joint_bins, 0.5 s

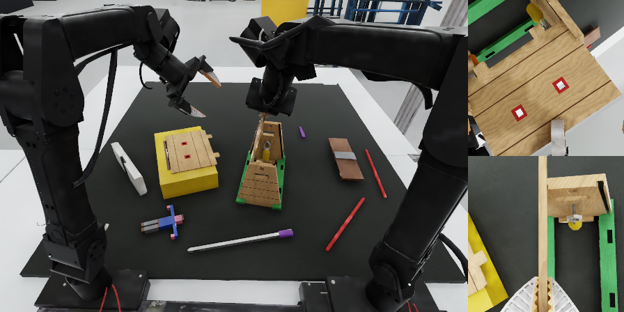R joints 41 95 89 -55 16 48, 342 -61 234, 52 7 -85, -17 -97 -19, 4. L joints -14 104 100 -63 41 -77, 376 82 256, 12 -70 -70, 79 -37 50, 90. Camera -208 -4 563, 76 3 -65, 4 -100 0

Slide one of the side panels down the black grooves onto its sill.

129 129 118 138 128 129 7 128 128 128 128 128 128 255
